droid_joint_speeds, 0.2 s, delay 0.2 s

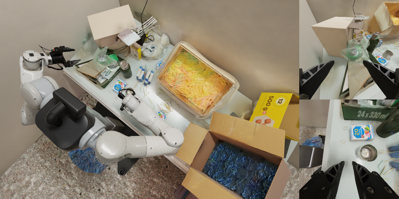R joints -27 -42 -17 -122 43 48 7, 222 -28 85, 0 37 -93, 100 -1 0, 25. L joints 130 -76 -150 -122 -8 29 -71, 252 406 232, 75 -31 -58, -37 -93 0, 82. Camera 153 -295 1231, 16 12 -98, 60 -80 0

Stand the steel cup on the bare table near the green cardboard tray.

[0.13, -0.27, -0.02, 0.23, 0.02, 0.14, 0.17, 0.68, 0.00, 0.00, 0.00, 0.00, 0.00, 0.00, 0.00, 0.00]
